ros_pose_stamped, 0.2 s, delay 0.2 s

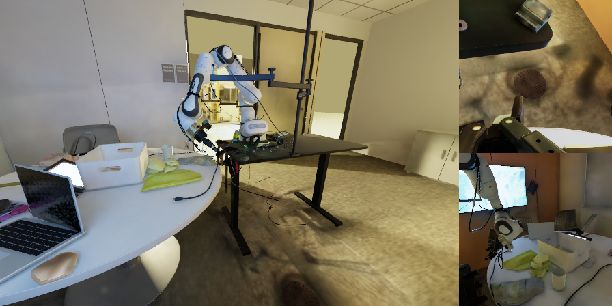R 306 262 156, -65 44 -62, 31 90 32, 79. Camera 519 1218 445, -28 -91 -30, -96 29 0
pose: {position: {x: 0.3064, y: 0.2616, z: 0.1563}, orientation: {x: -0.082, y: -0.895, z: -0.212, w: 0.383}}
gripper: {position: 0.0791}

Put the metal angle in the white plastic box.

pose: {position: {x: 0.2019, y: 0.2753, z: 0.1488}, orientation: {x: -0.270, y: -0.805, z: -0.137, w: 0.510}}
gripper: {position: 0.0788}
